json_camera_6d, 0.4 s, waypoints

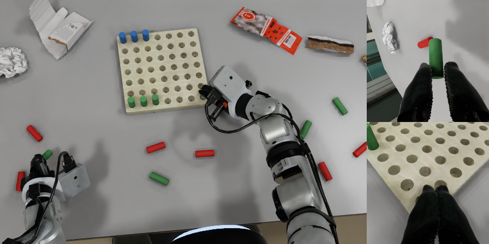R 46 -67 1022, -71 -32 63, 58 -77 26, 0. L -279 80 937, -24 -49 83, 14 83 53, 12. Camera 963, 0 -34 -94
{"right": {"position": [0.046, -0.067, 1.022], "rotation": [-0.405, -0.553, -0.728, 0.581, -0.770, 0.262], "gripper": 0.000}, "left": {"position": [-0.279, 0.080, 0.937], "rotation": [0.960, -0.247, 0.133, 0.141, 0.834, 0.534], "gripper": 0.012}}

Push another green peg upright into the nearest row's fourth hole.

{"right": {"position": [0.050, -0.060, 1.029], "rotation": [-0.416, -0.574, -0.706, 0.584, -0.763, 0.277], "gripper": 0.000}, "left": {"position": [-0.256, 0.076, 0.939], "rotation": [0.907, 0.284, 0.310, -0.378, 0.874, 0.305], "gripper": 0.000}}
